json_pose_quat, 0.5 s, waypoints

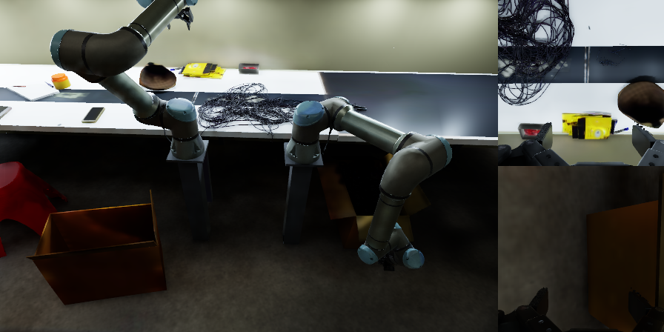R -192 -683 167, 60 0 -80, 80 0 60, 87. L 372 322 1044, 50 -1 -87, 0 100 -1, 87. Camera -1049 -74 1419, 77 4 -64, 5 -100 0
{"right": {"position": [-0.192, -0.683, 0.167], "rotation": [0.227, 0.672, 0.669, 0.224], "gripper": 0.087}, "left": {"position": [0.372, 0.322, 1.044], "rotation": [0.259, 0.001, 0.966, -0.004], "gripper": 0.087}}

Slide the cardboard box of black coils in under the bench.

{"right": {"position": [-0.177, -0.680, 0.168], "rotation": [0.225, 0.671, 0.669, 0.224], "gripper": 0.088}}
